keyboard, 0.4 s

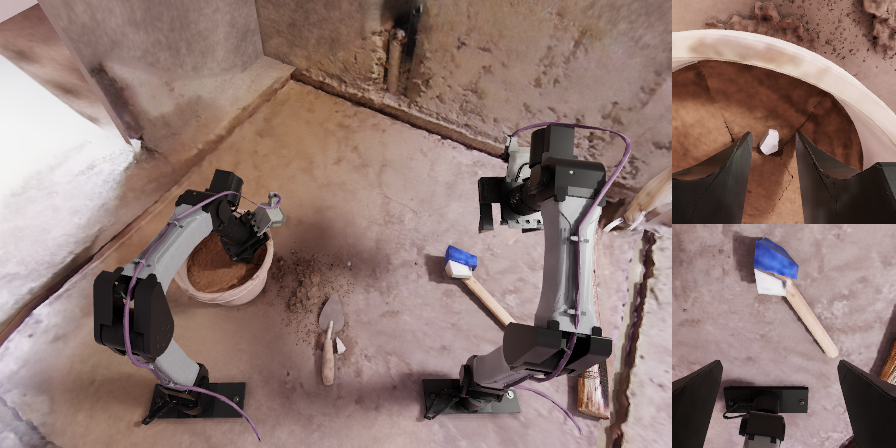R 339 662 438, -1 90 44, 100 0 1, 87. L -225 837 473, 34 92 17, 47 -1 -89, 32. Camera 965, 0 83 56, 100 1 0

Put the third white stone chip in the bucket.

L> f1 s1
